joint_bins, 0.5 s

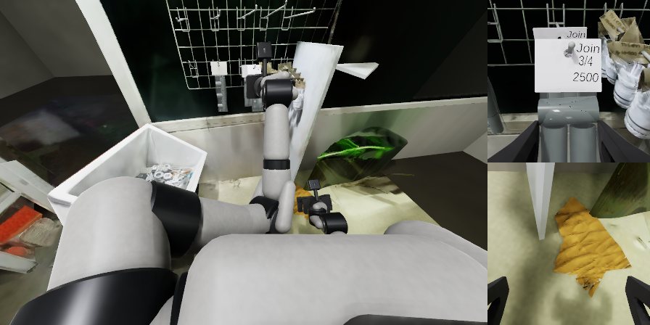R joints 41 18 4 -140 -6 49 -1, 419 -249 313, 73 -14 -66, -1 -98 20, 89. L joints 4 -44 -32 -116 -45 60 11, 641 15 741, 97 15 -20, 16 -99 1, 42. Torso joints 196. Base. Camera 63 61 918, 70 0 -71, 0 -100 0

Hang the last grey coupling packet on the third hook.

128 128 128 128 128 128 128 253 113 137 141 124 139 140 121 109 128 128 128 128
